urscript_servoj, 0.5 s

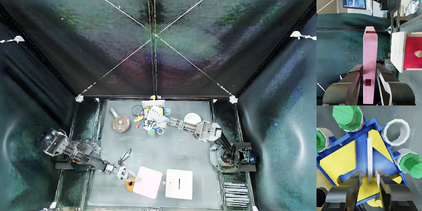R joints -18 31 -28 -14 82 9, 206 8 145, 26 -1 -97, -87 42 -24, 21. L joints -27 -5 58 -15 -54 -81, -159 69 223, -26 -96 1, 0 -1 -100, 18. Camera -188 -37 1241, 41 1 -91, 1 -100 -1
servoj([-0.3163, 0.5373, -0.4900, -0.2410, 1.4383, 0.1532]) # right
rq_move(163) # right
servoj([-0.4687, -0.0931, 1.0082, -0.2549, -0.9450, -1.4130]) # left
rq_move(178) # left

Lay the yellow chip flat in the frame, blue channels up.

servoj([-0.2617, 0.2936, -0.3429, -0.3306, 1.4568, 0.4255]) # right
rq_move(158) # right
servoj([-0.3184, 0.3531, 0.6497, -0.0566, -1.0183, -1.5203]) # left
rq_move(240) # left
